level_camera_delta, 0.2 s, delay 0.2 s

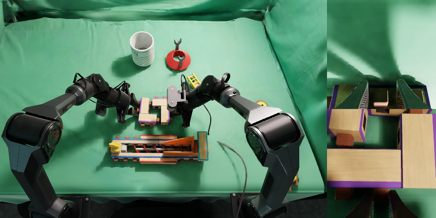R 49 831 337, -50 87 0, 0 0 100, 13. L -91 833 342, 50 87 -3, 5 0 100, 26. Camera 851, 1 92 38, 100 -1 0

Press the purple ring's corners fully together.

R500500500500500500487 L500499499500502500501
